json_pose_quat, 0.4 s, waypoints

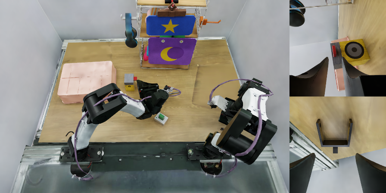R 128 -438 74, 0 0 -100, 90 -44 0, 81. L 349 20 87, 97 20 -16, -16 -2 -99, 26. Camera -167 -19 861, 49 2 -87, -1 -100 -2
{"right": {"position": [0.128, -0.438, 0.074], "rotation": [0.001, -0.849, -0.528, 0.000], "gripper": 0.081}, "left": {"position": [0.349, 0.020, 0.087], "rotation": [0.505, -0.587, 0.485, -0.407], "gripper": 0.026}}

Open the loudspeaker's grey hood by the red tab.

{"right": {"gripper": 0.082}, "left": {"position": [0.369, 0.031, 0.084], "rotation": [0.538, -0.559, 0.456, -0.436]}}
